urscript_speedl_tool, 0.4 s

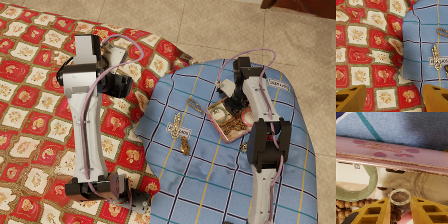R 258 1031 449, 0 100 -2, 76 1 65, 21. L -153 747 411, 17 88 45, 94 -1 -34, 58. Camera 1070, 0 92 39, 100 0 0

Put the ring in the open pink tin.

speedl(in_tool([-0.001, 0.001, 0.034, 0.00, 0.00, 0.00]), a=5) # right
rq_move(208) # right
speedl(in_tool([0.000, 0.000, 0.000, 0.00, 0.00, 0.00]), a=5) # left
rq_move(99) # left
